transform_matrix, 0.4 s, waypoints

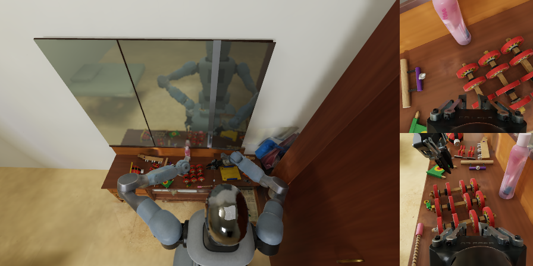R 561 42 105, 5 75 -66, 100 -8 -1, 23. L 519 232 110, 37 7 -92, -32 -93 -20, 21. Camera -124 76 1340, 66 2 -75, 3 -100 0
right matrix: 0.060 0.997 0.052 0.561 0.653 -0.078 0.754 0.042 0.755 -0.011 -0.655 0.105; gripper: 0.023
left matrix: 0.870 -0.320 0.374 0.519 -0.372 -0.925 0.073 0.232 0.323 -0.203 -0.925 0.110; gripper: 0.021

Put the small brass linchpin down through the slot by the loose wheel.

right matrix: -0.124 0.988 -0.096 0.533 0.779 0.157 0.607 0.047 0.614 0.001 -0.789 0.087; gripper: 0.022
left matrix: 0.680 -0.617 0.397 0.496 -0.694 -0.715 0.078 0.330 0.236 -0.329 -0.915 0.115; gripper: 0.020
